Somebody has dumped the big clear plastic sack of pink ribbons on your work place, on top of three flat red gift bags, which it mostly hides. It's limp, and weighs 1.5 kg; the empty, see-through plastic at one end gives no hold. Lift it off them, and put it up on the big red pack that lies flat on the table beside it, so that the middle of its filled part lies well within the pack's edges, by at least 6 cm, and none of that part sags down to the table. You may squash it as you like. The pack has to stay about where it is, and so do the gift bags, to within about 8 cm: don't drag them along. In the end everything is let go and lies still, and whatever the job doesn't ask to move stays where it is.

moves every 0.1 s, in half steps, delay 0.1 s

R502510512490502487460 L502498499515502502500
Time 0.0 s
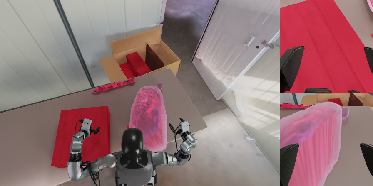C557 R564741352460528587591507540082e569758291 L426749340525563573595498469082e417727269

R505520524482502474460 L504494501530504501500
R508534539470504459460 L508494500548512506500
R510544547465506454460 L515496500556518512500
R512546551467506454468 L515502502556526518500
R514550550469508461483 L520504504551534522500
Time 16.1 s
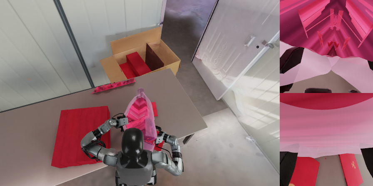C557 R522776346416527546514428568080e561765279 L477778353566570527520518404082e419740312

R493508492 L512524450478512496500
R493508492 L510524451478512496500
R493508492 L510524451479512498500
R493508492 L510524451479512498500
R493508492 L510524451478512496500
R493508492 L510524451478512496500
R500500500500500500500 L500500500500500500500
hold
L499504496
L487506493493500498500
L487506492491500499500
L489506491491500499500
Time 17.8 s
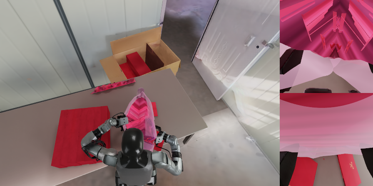C557 R521776347416525548514425564080e560767280 L477778354565571528522518404082e420740312

R436502509554472498500 L556466424445490465500
R433494508536474508500 L560452437450500459500
R437488505515478514500 L564436455456510453500
R500500500500500500500 L500500500500500500500
R500500500500500500500 L500500500500500500500
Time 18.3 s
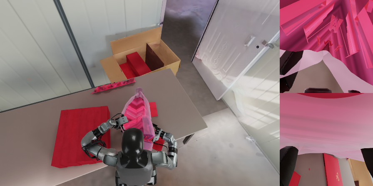C557 R516777353413515547511413548080e555771288 L476779350562575523538497408082e420740313

R501496496 L486510509518502509500
R494492502506498505500 L483504514505492503500
R497496497 L489496512503492497500
R497496499 L487494512501492497500
R496496499 L487494512501492497500
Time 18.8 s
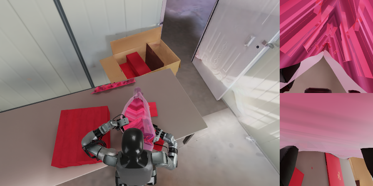C557 R516778352413515547511413548080e555771288 L478780349562575522533500406082e420741313

R496494499 L487494512501492497500
R496494499 L487494512501492497500
R497496499 L487494512502492499500
R497496499 L489494512502492499500
L492494509
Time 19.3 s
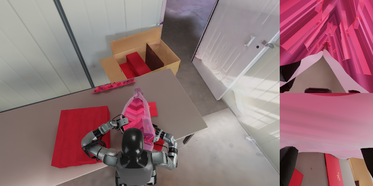C557 R516777352413514547511413547080e555771288 L477780349562575522534499406082e420741313

L494496508
L495498506
L497500503
hold
hold
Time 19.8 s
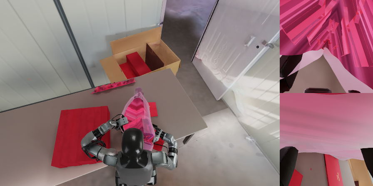C557 R516777352413514547512413547080e555771288 L476780349562575524536500407082e420741312

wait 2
R487500493497494503500 L514496485493504492500
R475500487492490507500 L530492470488506483500
R466498483483492512500 L540484454479510473500
R461496481476492516500 L549472443477516465500
R457490484471496520500 L550456451480526462500
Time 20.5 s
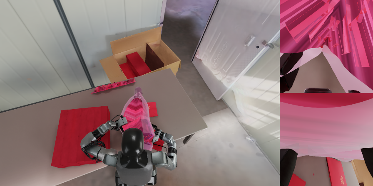C557 R514777351412513545515417553080e555771287 L476781347564574522540493408082e419741311

R456484486469498522500 L549444464486534460500
R457472488469502522500 L550428480495542456500
R462460491469506520500 L549418495504546453500
R466448500473508515500 L543412516514542450500
R468442506475508514500 L541404525517540448500
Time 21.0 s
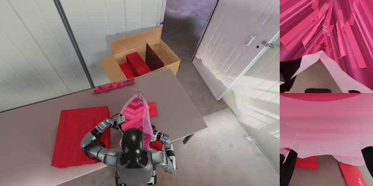C557 R509775349412514546527435571080e554771282 L478774346578562506524479405082e419741312

R469432516481508512500 L533406525517536447500
R472430519483508512500 L525406534517528447500
R473422521484506509500 L521402535516524445500
R474418525483504507500 L519400534516522445500
R478414524485502505500 L515400527514518445500
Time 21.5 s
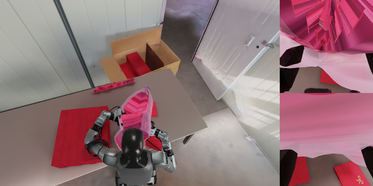C557 R506762356417519552537449578080e555770288 L480759357595531497502485401082e424744318

R484414522484502501500 L508404520511516448500
R490412516487500498500 L500404508508512451500
R494410514488500495500 L499398503508508451500
R495410510492498494500 L495394489507506454500
R499410509496498493500 L493390483507504456500
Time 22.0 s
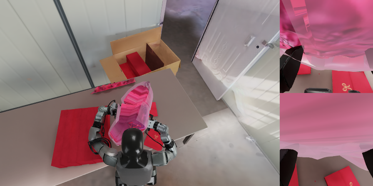C557 R503746359417527549535456583081e557764306 L479744362600503496496492400082e427746321

R494410506500496494500 L484388476510500457500
R491412505505496494500 L478390469512496458500
R481414506510492497500 L468394466515492460500
R473418506513490502500 L463398463517490461500
R459424504517486507500 L452408460524486463500e481512466
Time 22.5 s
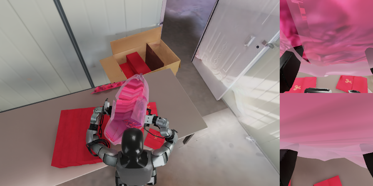C557 R498728358415531543524450583081e557749323 L474726360597476504504500400082e424746317

R449428503518482509500 L444416461527482466500e480516464
R438438503520480511500 L435430459527478473500
R430438499525476513500 L433438458529476478500
R450456501518484511500 L456456466521484487500
R448462500516482510500 L454464468519482492500
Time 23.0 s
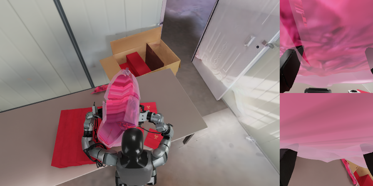C557 R486717357408523532513443581082e549743330 L461714355589456515523513404082e419748307

R438464496516480510500 L446474467516478497500
R444468496513482508500 L455478470512482498500
R442472497513484507500 L454486473508480500500
R434476497512484505500 L447496472505476503500
R442478497510486505500 L453498477503478503500
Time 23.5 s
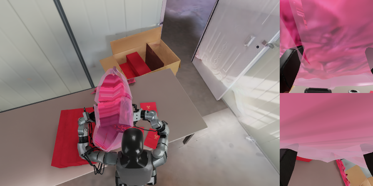C557 R472716356404520517501440580082e541742333 L447712350583452528542521412082e416749297

R442480497509488503500 L455502476500478506500
R436486497506488500500 L449512476495476506500
R439490498503488501500 L452516479493478504500
R439492500502490499500 L452520479491480505500
R437494499501490497500 L448524481487478506500
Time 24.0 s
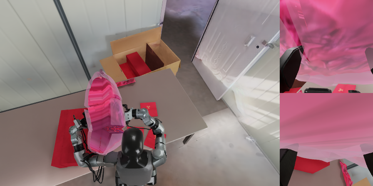C557 R460718354403523507491440580082e533741335 L436714345577454543557521420082e415750288

R437496499499492498500 L448530481486478502500
R438498496497492499500 L446532481484478501500
R436498495497494497500 L447530479484480501500
R440496496496496495500 L450528480484482501500
R441496498494498495500 L447530479483480499500
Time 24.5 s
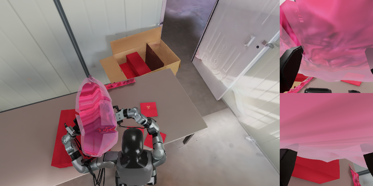C557 R447724352405531497480447582082e524738335 L422721340566459562572514432082e416752279

R440498496492498494500 L444530475483480499500
R446496494492498496500 L449528478483484499500
R451498498490502495500 L449526478484484497500
R453500498487506493500 L446524475484482495500
R457502497487506492500 L450522474486482494500
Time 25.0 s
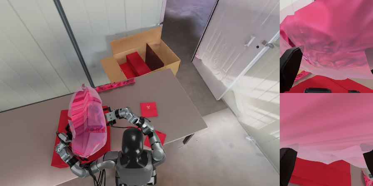C557 R436728350408539491473456586082e515734334 L408728335553466578584506446082e417751274

R464502505484514490500 L447520472486482496500
R469502510484518490500 L446522469488480495500
R474500512485518492500 L449518472488480495500
R485500519485522492500 L457520476489482497500
R491500524487524492500 L464514478492484500500
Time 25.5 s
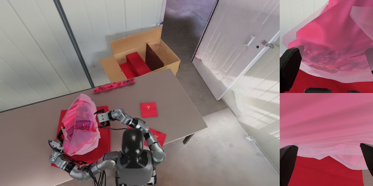C557 R427731347411545491474468591082e506729331 L395734328535471589593498463082e418750270

R494498521489524493500 L467514481492486500500
R496498520492522494500 L472510486492488500500
R502504518492518494500 L487502493496496499500
R507500521492518496500 L489506497494496502500
R508498519495518497500 L491508499492496502500
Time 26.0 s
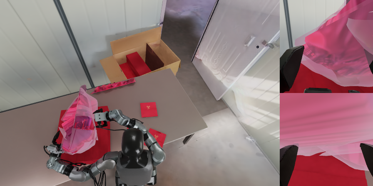C557 R425731348412548497482473595082e503726328 L388736324524473593597499474082e418749269

R505492517497518499500 L491512499490496503500e498484492
R501486510501514502500 L494510502492496502500
R499486511501512502500 L501508502494502502500
R501488510499512503500 L501508502494502500500
R501488510498514501500 L498510501494500500500
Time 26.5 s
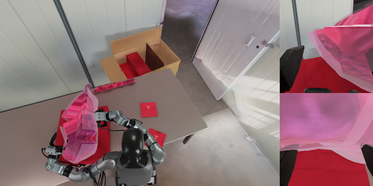C557 R426732350413549503490476596082e503726328 L384737322517475595598501482082e418748268

R504490511498512501500 L501510504494502500500
R504492511500510500500 L504510505491504499500
R503492510500506500500 L506512506491506497500
R505494511500506500500 L511512507491506497500
R505494511500506500500 L511512507491506497500
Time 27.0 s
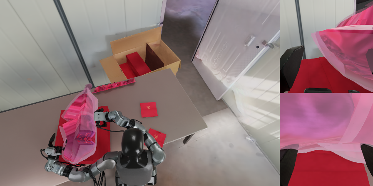C557 R425730350413549506493476597082e502725328 L383737322515474595599503485082e418748268

R505496511 L511510507491508499500
R503498510 L511508507493508498500
R502498506 L508506504496506499500
R501498504 L505504503
L504500501
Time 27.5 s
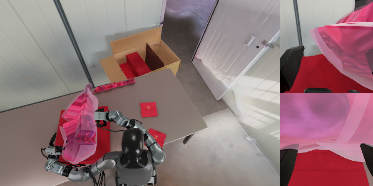C557 R426730351413549507495477597082e502725328 L384738322517477596599501483082e418747268

hold
hold
hold
hold
R507494502 L492502488501494497500
R514492504503502501500 L482506476500486494500
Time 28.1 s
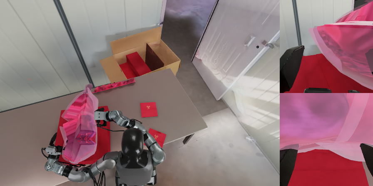C557 R426730351413549508495476597082e502725328 L384738322517478596598501482082e418747267

R525488505505502503500 L467512456503474489500
R533490506505502503500 L452516440503464484500
R542490514505504503500 L446518427503458482500
R544490514505504503500 L444516421503456482500
R550492518505506503500 L445514412503452482500
